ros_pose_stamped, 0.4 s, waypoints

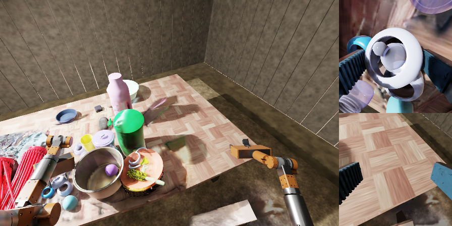R 600 -392 130, 74 0 -68, 2 -100 3, 88. L 438 593 35, -20 22 -95, 65 -70 -30, 70. Base. Camera 58 2 885, 73 0 -68, 1 -100 0
right_pose: {position: {x: 0.5995, y: -0.3919, z: 0.1298}, orientation: {x: 0.915, y: 0.015, z: 0.403, w: 0.009}}
right_gripper: {position: 0.0880}
left_pose: {position: {x: 0.4381, y: 0.5931, z: 0.0351}, orientation: {x: -0.920, y: -0.361, z: 0.055, w: 0.140}}
left_gripper: {position: 0.0704}
base: {forward: 0.0000, left: 0.0000, turn_left: 0.000}

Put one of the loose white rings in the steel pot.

left_pose: {position: {x: 0.4431, y: 0.6030, z: 0.1037}, orientation: {x: -0.920, y: -0.361, z: 0.054, w: 0.140}}
left_gripper: {position: 0.0555}
base: {forward: -0.0001, left: 0.0000, turn_left: 0.000}
